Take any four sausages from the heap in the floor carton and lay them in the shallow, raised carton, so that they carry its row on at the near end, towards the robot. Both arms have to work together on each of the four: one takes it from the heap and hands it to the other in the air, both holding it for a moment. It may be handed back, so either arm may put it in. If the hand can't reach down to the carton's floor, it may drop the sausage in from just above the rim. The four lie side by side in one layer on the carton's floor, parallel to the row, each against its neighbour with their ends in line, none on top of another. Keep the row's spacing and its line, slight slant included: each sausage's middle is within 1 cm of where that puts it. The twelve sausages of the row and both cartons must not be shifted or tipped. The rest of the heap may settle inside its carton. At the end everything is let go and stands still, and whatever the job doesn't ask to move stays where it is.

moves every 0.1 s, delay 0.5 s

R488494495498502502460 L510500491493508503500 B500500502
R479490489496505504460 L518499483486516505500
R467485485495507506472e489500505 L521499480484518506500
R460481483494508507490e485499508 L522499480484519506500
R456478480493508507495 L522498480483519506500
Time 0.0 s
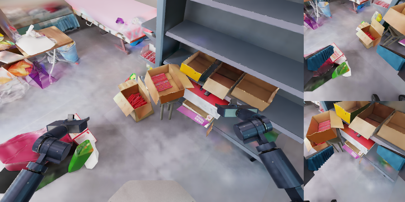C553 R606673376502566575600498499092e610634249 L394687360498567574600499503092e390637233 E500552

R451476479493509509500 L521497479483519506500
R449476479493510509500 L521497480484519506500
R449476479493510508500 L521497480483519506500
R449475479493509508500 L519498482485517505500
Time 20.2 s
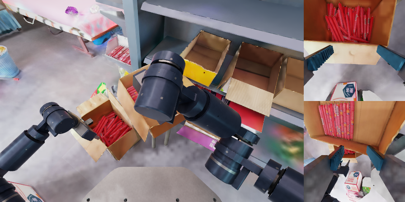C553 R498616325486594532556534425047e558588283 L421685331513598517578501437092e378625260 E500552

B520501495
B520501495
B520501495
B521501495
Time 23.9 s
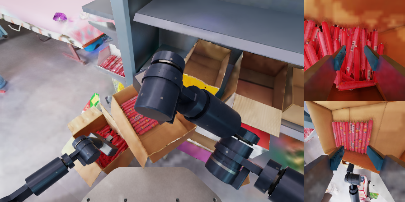C553 R496619329486594532556534425047e556591286 L441725331521593530583499444038e391637249 E500552

L501504501
L502508503
L502505502
L502504503
L502507503501499500500
L502509503
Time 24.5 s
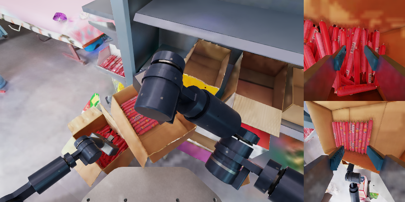C553 R496619329486594532556534425047e556591286 L441727332521593530583499444038e392636250 E500552

L502509503
L501505503
L502505503
L502507503
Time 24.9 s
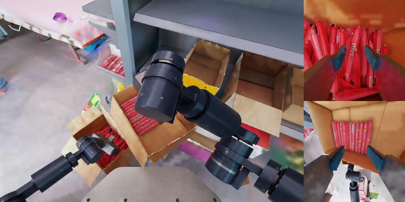C553 R496619329486594532556534425047e556591286 L442729334521593531583500445038e394636251 E500552

L502506502
L501504502
L501504502
L501504502
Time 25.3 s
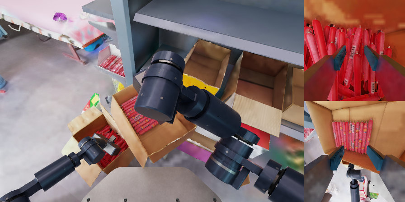C553 R496619329486594532556534425047e556591286 L443733334521593531583500445038e395636253 E500552

L501504501
L501504502
L501504502
L501504502
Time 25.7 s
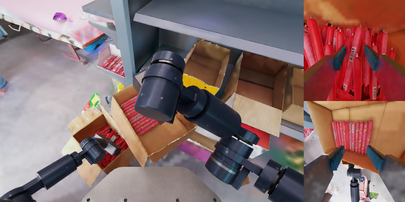C553 R496619329486594532556534425047e556591286 L443735335521593531583500445038e397636254 E500552

L501504501
L501504501
L501502501
L500500500
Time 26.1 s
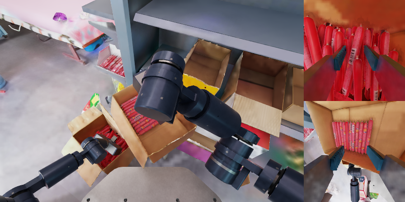C553 R496619329486594532556534425047e556591286 L444736336521593531583500445038e398635255 E500552

L500500500
hold
hold
L500501500500500500470
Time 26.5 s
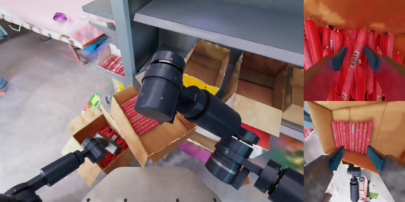C553 R496619329486594532556534425047e556591286 L444737338521592532583501445038e398635256 E500552

L500501500500500500470
L500501497499500500481
L500498499500500500493
L500500499500500500493
L500500500500500500493
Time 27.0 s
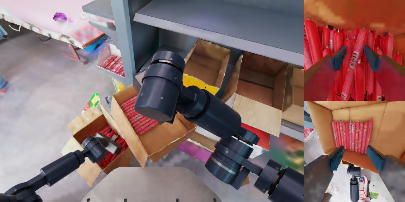C553 R496619329486594532556534425047e556591286 L444736338521592533583501445027e399635257 E500552

hold
hold
hold
hold
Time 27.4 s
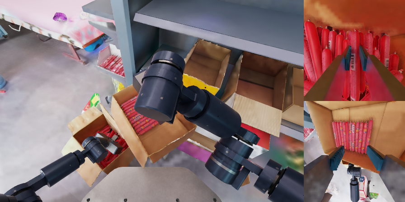C553 R496619329486594532556534425047e557591286 L445736337521592532583500445016e398635256 E500552

R501494499509494502500 L499488498
R501486497517487504500 L497476497
R499486498519485505500 L495463495
R496487500519485505500e529517506 L493454494
R493488503519485505500e531514507 L491445494
R491488504519485505500 L490439494
R488488505518485505500 L489438496500500499490
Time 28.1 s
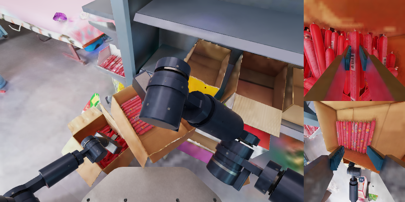C553 R496616328481590539560542432047e559594286 L444732337521592532584500445016e397635254 E500552

R486488506518485505500 L487438498501500497490
R484488507519485505500 L484438502502501495490
R483488507519485505500 L482439505503502494490
R483489508519485505500 L479440509504502491490
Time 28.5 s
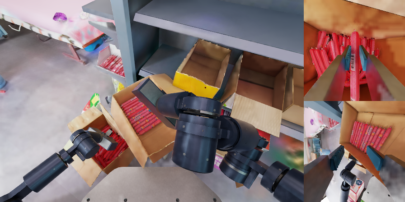C553 R493609328461571558569564467047e572602288 L440707335521592532584500445016e389636250 E500552

R482489508519485505500e531513495 L477441512504502489490
R482490508518485505500e527511494 L476441514504502488490
R482490508517486505500 L476440515505502488490
R491495505510493503500 L486438515506502486490
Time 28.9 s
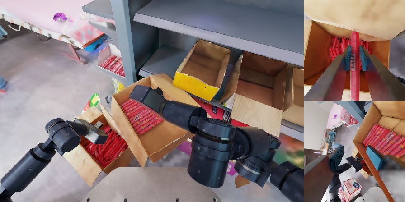C553 R485604331442550564567574503047e585607288 L434681335528590534583496444016e381634251 E500552

L496437515506503485490
L516440513506503485490
L531444511507502485490
L544451508506503486490
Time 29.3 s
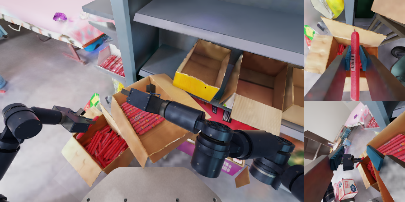C553 R477598334425528560557573538047e595610287 L424656340544581538579485441016e371629256 E500552

L550457506505503487490
L552460506505503488490
L552460505505502488490
L549463505505502489490
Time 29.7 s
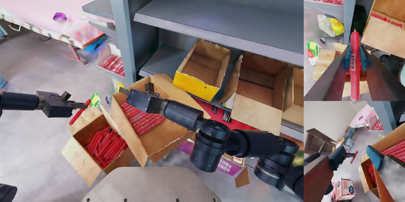C553 R477598335424526560556572540047e598611287 L427634346559569542574475437016e367625261 E500552

L545467505505502490490
L538472504504502491490
L533475503503501492490
L526480502502501494490
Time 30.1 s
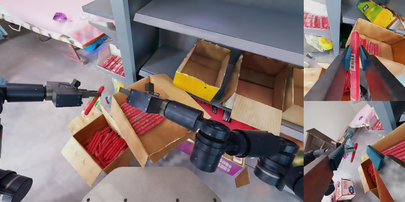C553 R477598335424526560556572540047e598611287 L451614348574551544565466432016e379625269 E500552

L522483502502501495490
L512491501501501497490
L503498500
hold
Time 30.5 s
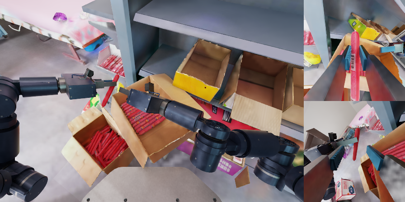C553 R477598335424526560556572540047e598611287 L467601350581537545558461428016e390626273 E500552

hold
hold
R492505508498500500500
R484510515497499501500
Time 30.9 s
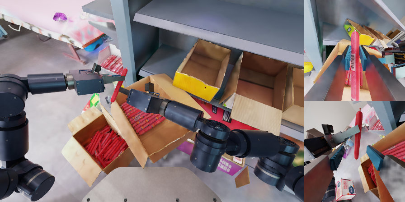C553 R477598335424526560556572540047e597611287 L473597350583533545555460427016e395625275 E500552

R481510516497499501500
R482509516
R484507512
R487505509
R493502505500500501461
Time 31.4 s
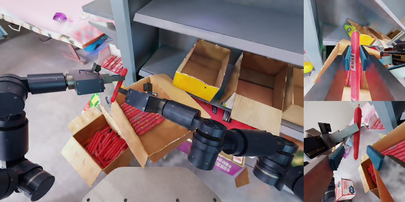C553 R474601337424527559556573539047e595610287 L473597350583533545555460427016e395625275 E500552

R498500502500500501461
R500500500500500500479
R500500500500500500493
R500501500500500500493
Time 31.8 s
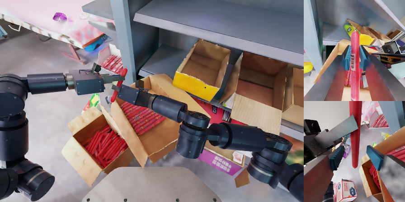C553 R467604343424528558555574537047e591609288 L473597350583533545555460427016e395625275 E500552

R500500500500500500494
hold
hold
hold
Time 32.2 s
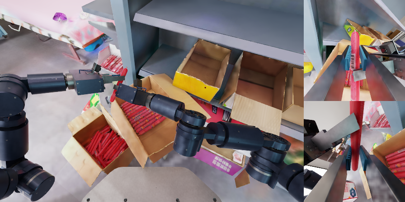C553 R467604344423527558555575538016e590609288 L473597350583533545555460427016e395625275 E500552

hold
L500500500500500500521
L500500500500499500521
L500500500500500500510
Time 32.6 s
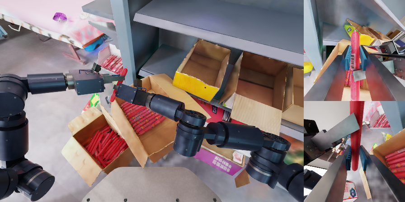C553 R467604344423527558555575538016e590609288 L473597350583533545555460427016e395625275 E500552

hold
hold
hold
L488497494
L476493488500500501500
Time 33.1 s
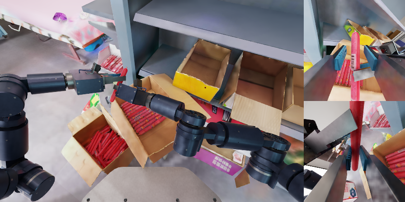C553 R467604344423527558555575537016e590609288 L473597350583533545555460427037e395625275 E500552

R509505493492506498490 L462501484498500505500
R518508486484512496490 L453509482496500509500
R521508483481513495490 L451525486495500514540
R522509483481513495490 L451537491494500517540
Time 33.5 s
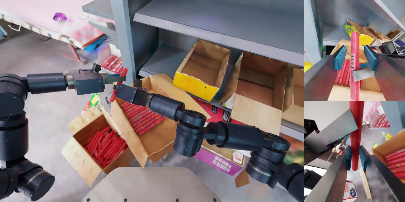C553 R467604344423527558555575537016e590608288 L471596350583533545555460427037e392625274 E500552

R522510483481514495490e473498494 L454545495492500519539
R521511483481514495490e471497493 L457549497491500520517
R520513482481513495490 L458550497492500520500
R520516483480513495490 L458550497492500520500
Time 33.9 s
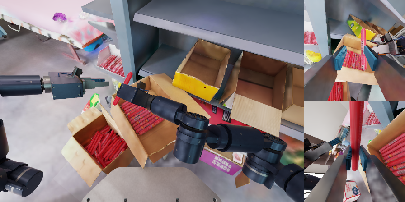C553 R473607339434542561562577514015e585608287 L453601343578545543560464429053e380623274 E500552

R520519484480514495490 L463553496492500519500
R519521485481514495490 L468556496492500519500
R518525486481514495490 L478560494493500517500
R518529486481513495490e493494501 L485562494494500515500
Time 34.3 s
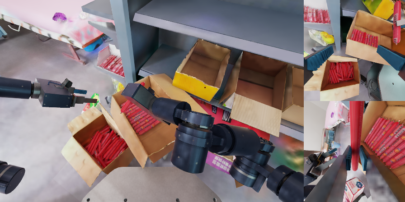C553 R483612332450564558567571480015e575606286 L435620341562570536569474432092e368619273 E500552

R516530488482512495490e498495503 L493563493494500512500
R515530491484511495490 L499561492495500511500
R512526493487510496490 L502556492496500509500
R509521494489508497490 L503551493496500508500
